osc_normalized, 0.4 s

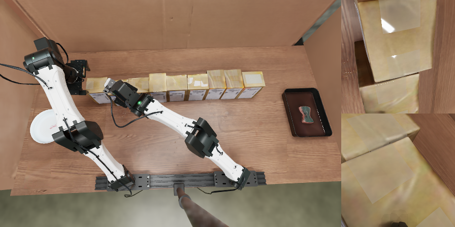R 415 280 156, 61 53 -59, 77 -56 31, 0. L 419 397 245, 29 -11 -95, 95 -5 30, 93. Camera 34 43 908, 32 0 -95, -3 -100 -1

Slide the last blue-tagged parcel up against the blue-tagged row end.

[0.001, 0.000, -0.005, 0.000, 0.000, 0.000, 1.00, 0.041, -0.051, -0.077, 0.017, 0.040, 0.036, -1.00]
